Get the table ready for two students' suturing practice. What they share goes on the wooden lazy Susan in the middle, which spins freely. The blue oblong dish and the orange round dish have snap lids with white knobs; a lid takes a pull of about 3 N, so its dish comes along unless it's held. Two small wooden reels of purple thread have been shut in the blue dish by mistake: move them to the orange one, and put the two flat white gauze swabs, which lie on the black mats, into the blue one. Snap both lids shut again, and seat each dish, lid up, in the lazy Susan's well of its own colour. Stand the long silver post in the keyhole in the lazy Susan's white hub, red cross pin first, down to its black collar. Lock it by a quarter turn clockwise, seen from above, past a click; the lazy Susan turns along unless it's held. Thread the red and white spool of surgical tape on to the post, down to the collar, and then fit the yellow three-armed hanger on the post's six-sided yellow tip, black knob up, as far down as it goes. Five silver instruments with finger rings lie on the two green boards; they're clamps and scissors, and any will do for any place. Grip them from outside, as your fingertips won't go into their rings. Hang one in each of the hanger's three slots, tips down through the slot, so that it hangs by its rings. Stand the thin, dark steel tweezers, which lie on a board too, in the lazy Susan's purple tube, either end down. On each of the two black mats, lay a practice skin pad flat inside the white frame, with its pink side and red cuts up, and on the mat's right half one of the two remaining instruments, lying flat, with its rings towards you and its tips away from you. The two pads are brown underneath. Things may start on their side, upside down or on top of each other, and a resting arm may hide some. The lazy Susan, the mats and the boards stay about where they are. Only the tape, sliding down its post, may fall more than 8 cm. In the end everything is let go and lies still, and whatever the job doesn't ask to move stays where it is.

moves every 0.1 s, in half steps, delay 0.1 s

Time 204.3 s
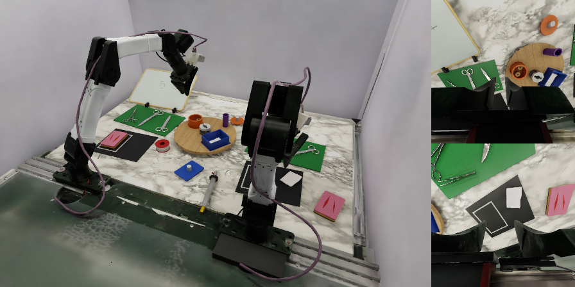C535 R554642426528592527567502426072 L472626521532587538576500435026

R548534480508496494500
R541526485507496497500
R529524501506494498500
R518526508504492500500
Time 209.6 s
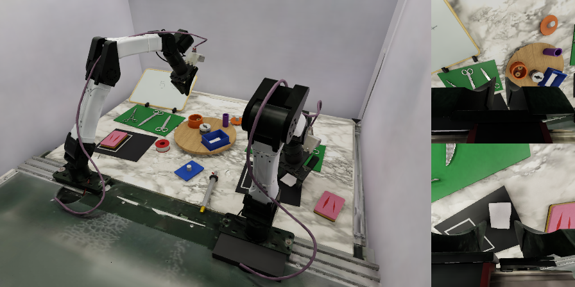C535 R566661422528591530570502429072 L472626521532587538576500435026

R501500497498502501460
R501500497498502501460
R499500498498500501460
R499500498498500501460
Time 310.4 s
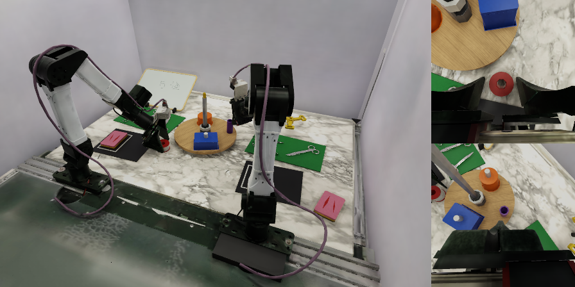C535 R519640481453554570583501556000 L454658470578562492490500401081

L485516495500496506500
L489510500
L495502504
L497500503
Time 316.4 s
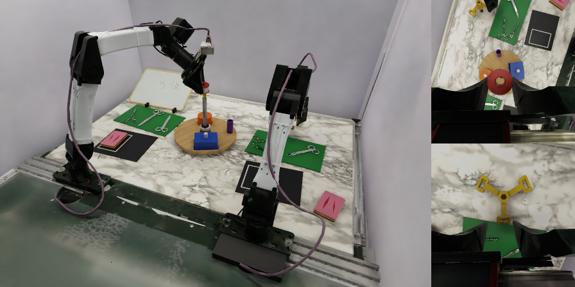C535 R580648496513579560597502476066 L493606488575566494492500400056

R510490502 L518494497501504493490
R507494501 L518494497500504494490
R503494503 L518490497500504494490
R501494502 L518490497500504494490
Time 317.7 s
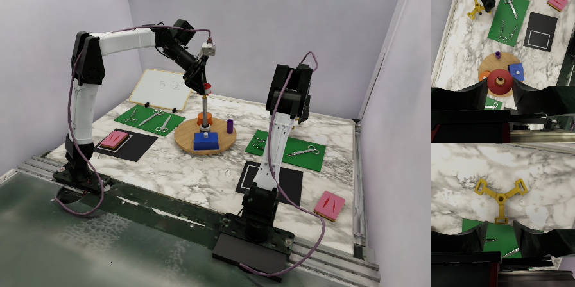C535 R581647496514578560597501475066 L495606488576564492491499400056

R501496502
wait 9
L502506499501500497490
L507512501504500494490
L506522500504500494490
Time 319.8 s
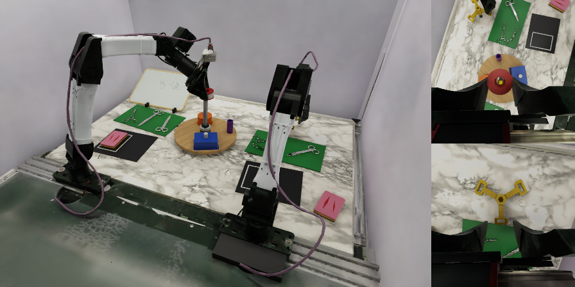C535 R581647496515578561597501475066 L497612488579561493490501401056

L487538495498498505490
L484544494497498508490
L484548494495498509490
L485550495494498511490
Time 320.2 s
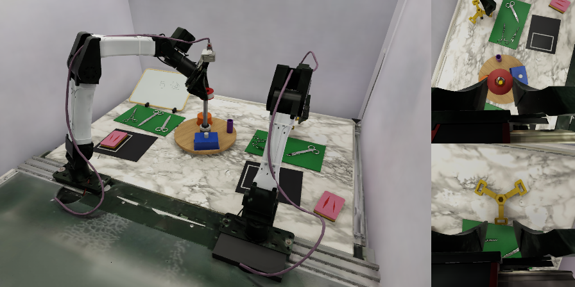C535 R581647496515578561597501475066 L497612488580560494490503401056

L483552496495498513490
L483552496493498514490
L483552496493498514490
L483552496493498514490
L483552496493498514490
L483552496493498514490
L483552496493498514490
L483550496493498514490
L483550496493498514490
L483550496493498514490
L483550496493498514490
L483550496493498514490
L483550496493498514490
L483550496493498514490
L500500500500500500490
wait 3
L500494500
L500484500
L500484500
L500484500
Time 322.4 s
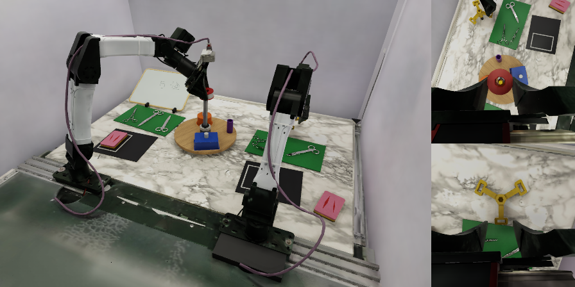C535 R581647496515578561597501475066 L497612488580559494490503401056

L500484500
L500484500
L494488496499500503490
L486490493496500506490
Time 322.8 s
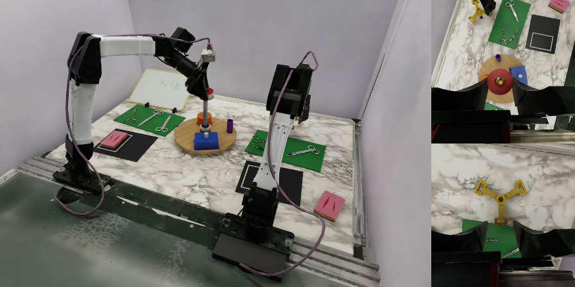C535 R581647496515578561597501475066 L497612488580560493490502401056

L485486495496498510490
L485480500498498510490
L490470506500498506490
L493464509
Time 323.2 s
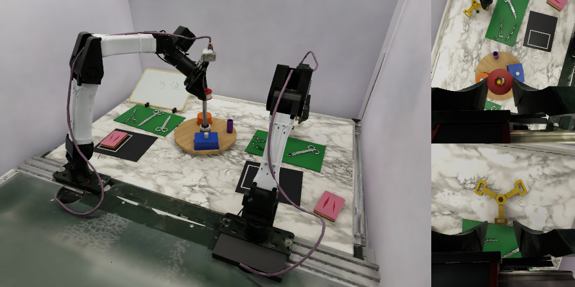C535 R581647496515578561597501475066 L495612487576564491490497401056

L496464510506498500490
L497468514508498499490
L496476510507498497490
L499476509507500495490
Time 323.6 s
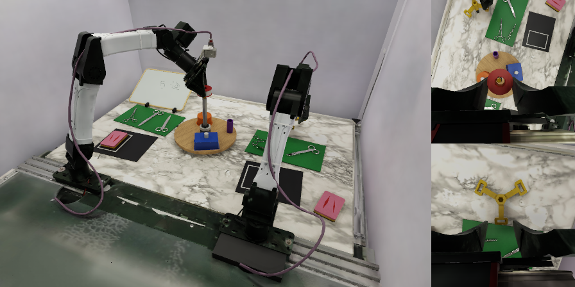C535 R581647496515578561597501475066 L495608487575565491491496401056

L499478509507500495490
L499478509507500495490
L499478509507500495490
L502478510508500494490
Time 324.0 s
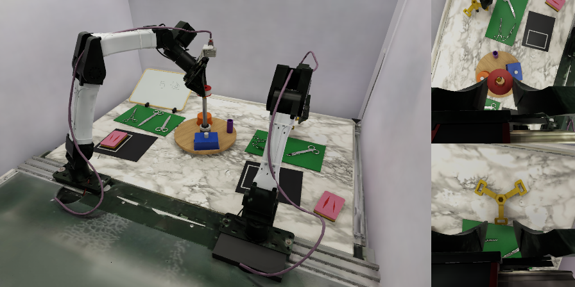C535 R581647496515578561597501475066 L495608486575565490491496401056

L502480510508500494490
L502480510508500494490
L502480510507498495490
L502480510507498495490
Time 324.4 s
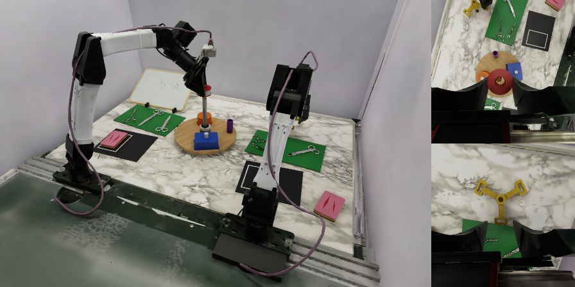C535 R581647496515578561597501475066 L495608486575565490490496401056

L501482508507498495490
L500486506505498496490
L500490504
L499490503
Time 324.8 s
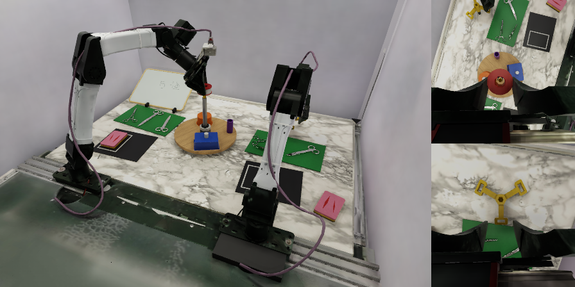C535 R581647496515578561597501475066 L495607487576565492491498400056

L498492501
L497492499
L497494497
L497494497
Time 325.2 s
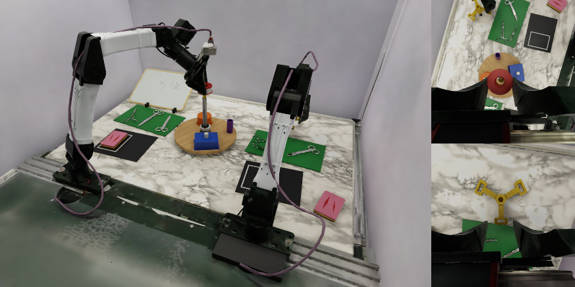C535 R581647496515578561597501475066 L496606488576564493491499400056

L497496497
hold
L497506499
L499508498
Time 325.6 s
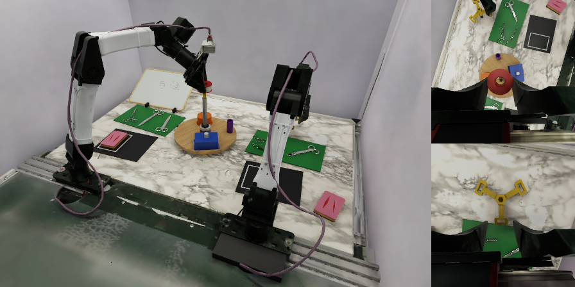C535 R581647496515578561597501475066 L495605488577563493491501400056

L499508498
L503518501498500501490
L507526506501502497490
L506532504
L505532502
L504528500
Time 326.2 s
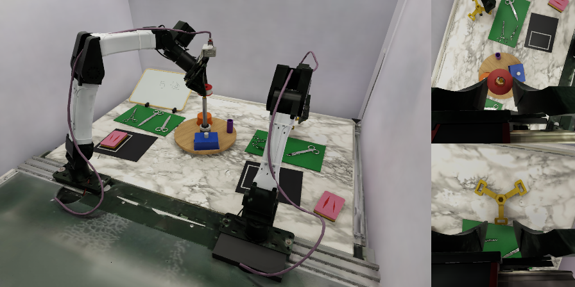C535 R581647496515578561597501475066 L496609488577564493491500400056

L504526500
L504526498
L504524500
L504518500
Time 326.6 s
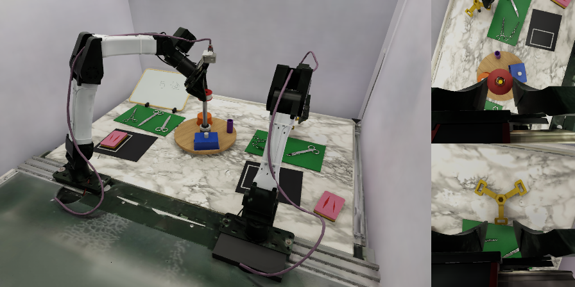C535 R581647496515578561597501475066 L495614488577564493491500400056

L502516499
L501512497501502497490
L500514496
L500514496498502501490
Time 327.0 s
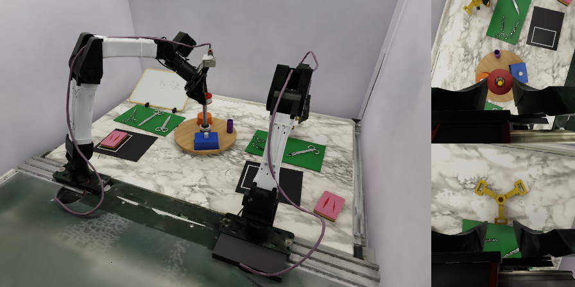C535 R581647496515578561597501475066 L495617488577564493491500400056

L498514494
L498512496
L498514496496500502490
L498510496
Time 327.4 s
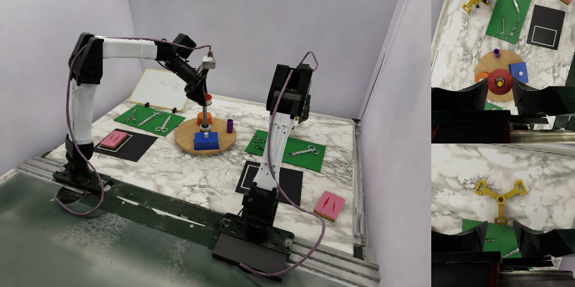C535 R581647496515578561597501475066 L495618487577564493491500400056

L501508497
L501508497
L501508497
L499508498
L499508498
L498506496
L501504497
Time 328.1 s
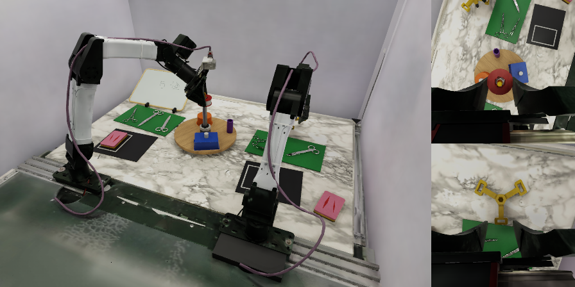C535 R581647496515578561597501475066 L495619487577564493491500400056

L501504497
hold
hold
R496512495492500501468 L501502497498502501525
R494522490486502504468 L501502497498502501525
